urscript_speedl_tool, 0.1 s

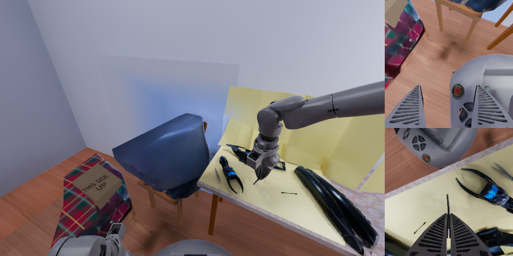R 317 539 501, 16 98 12, -61 0 79, 4. L -260 793 285, 0 95 32, 100 0 1, 119. Base. Camera 627, 1 50 87, 100 -1 0

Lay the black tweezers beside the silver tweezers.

speedl(in_tool([0.026, 0.061, -0.017, -0.02, 0.00, 0.00]), a=5) # right
rq_move(255) # right
speedl(in_tool([0.000, 0.000, 0.000, 0.00, 0.00, 0.00]), a=5) # left
rq_move(3) # left
set_base([0.000, 0.000, 0.00])
